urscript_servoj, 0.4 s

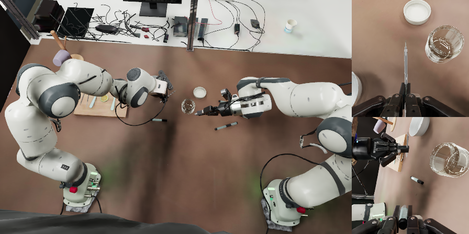R joints 25 11 12 -140 107 133 -73, 362 -75 165, -2 89 -45, 23 -44 -87, 14. L joints -16 21 -24 -133 -6 176 27, 482 127 105, 24 -36 -90, -84 -55 0, 3. Camera -146 23 1168, 43 3 -90, 8 -100 1
servoj([0.4326, 0.1855, 0.2104, -2.4391, 1.8613, 2.3147, -1.2674]) # right
rq_move(215) # right
servoj([-0.2736, 0.3630, -0.4188, -2.3158, -0.1069, 3.0736, 0.4733]) # left
rq_move(245) # left

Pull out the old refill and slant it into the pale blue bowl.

rq_move(255) # right
servoj([-0.4311, 0.3889, -0.1842, -2.2427, -0.0843, 3.0592, 0.2722]) # left
rq_move(255) # left
